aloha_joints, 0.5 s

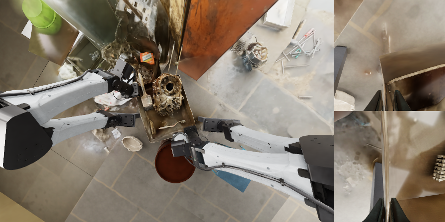R joints 108 88 38 -46 4 -2, -45 -130 378, 10 -8 -99, 94 34 7, 8. L joints -23 85 31 -37 12 -34, 159 205 365, -9 -19 -98, 21 -96 16, 12. Camera 83 5 942, -3 2 -100, 6 -100 -2
[-0.398, 1.488, 0.547, -0.641, 0.209, -0.602, 0.13, 1.881, 1.532, 0.655, -0.808, 0.071, -0.035, 0.08]

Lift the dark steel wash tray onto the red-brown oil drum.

[-0.536, 1.272, 0.818, -1.053, 0.206, -0.632, 0.00, 2.092, 1.490, 1.019, -1.231, 0.044, 0.318, 0.00]
